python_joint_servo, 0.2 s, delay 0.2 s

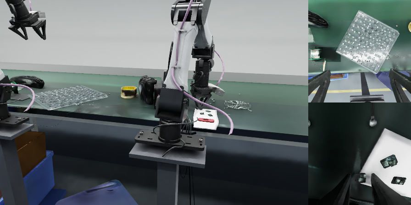R joints -11 114 73 -48 0 57, 352 -374 19, 2 1 -100, -92 -39 -2, 30. L joints 12 75 91 -80 7 11, 275 349 300, 46 -2 -89, -1 -100 2, 90. Camera -577 -409 337, 92 23 -32, 25 -97 0
right.servo_j([-0.187, 1.994, 1.281, -0.838, -0.008, 0.987])
right.gripper.move(0.030)
left.servo_j([0.216, 1.302, 1.588, -1.393, 0.120, 0.196])
left.gripper.move(0.090)

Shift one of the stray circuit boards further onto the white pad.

right.servo_j([-0.194, 1.999, 1.274, -0.825, -0.028, 0.981])
